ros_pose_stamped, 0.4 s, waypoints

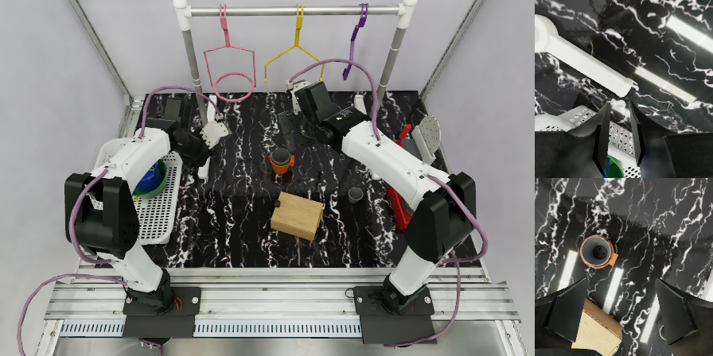R 401 -72 199, 67 23 -71, 38 -92 6, 81. L 387 226 106, 35 -34 -87, -85 -51 -14, 20. Camera -119 10 850, 51 2 -86, 0 -100 -2
right_pose: {position: {x: 0.4010, y: -0.0719, z: 0.1986}, orientation: {x: -0.904, y: -0.190, z: -0.381, w: 0.046}}
right_gripper: {position: 0.0805}
left_pose: {position: {x: 0.3874, y: 0.2261, z: 0.1064}, orientation: {x: 0.835, y: -0.490, z: 0.244, w: 0.058}}
left_gripper: {position: 0.0204}

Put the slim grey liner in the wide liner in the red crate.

right_pose: {position: {x: 0.4267, y: -0.0258, z: 0.1362}, orientation: {x: -0.924, y: -0.270, z: -0.262, w: 0.064}}
right_gripper: {position: 0.0810}
left_gripper: {position: 0.0201}
